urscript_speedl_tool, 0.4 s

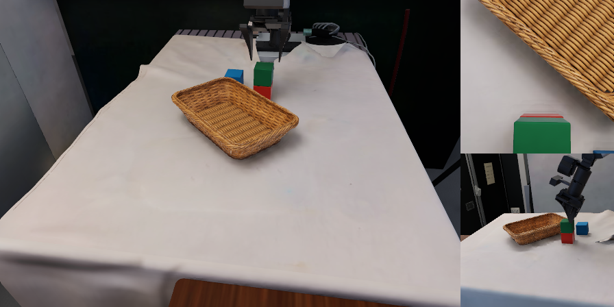R 88 341 864, -10 88 -46, -98 1 22, 74. Camera 453, -2 62 79, 100 3 0

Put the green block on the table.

speedl(in_tool([-0.007, 0.001, 0.076, -0.02, -0.01, 0.01]), a=5)
rq_move(1)
